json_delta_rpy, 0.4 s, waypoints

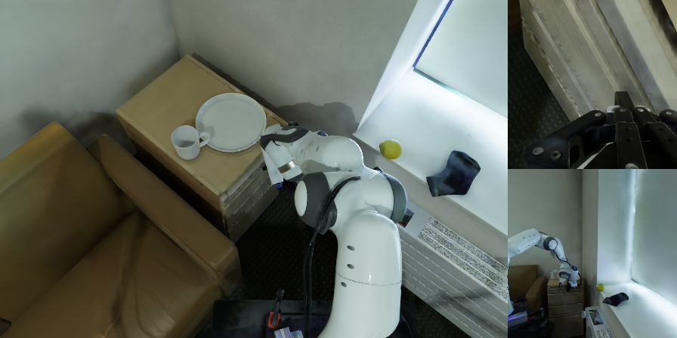R 663 155 121, 17 50 -85, 89 29 34, 0. Camera 52 188 1330, 45 1 -89, 2 -100 0

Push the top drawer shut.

{"arm": {"position": {"x": -19.4, "y": -40.3, "z": 30.0}, "rotation": {"roll": 0.3, "pitch": -0.5, "yaw": -0.2}, "grip": 0.45}}
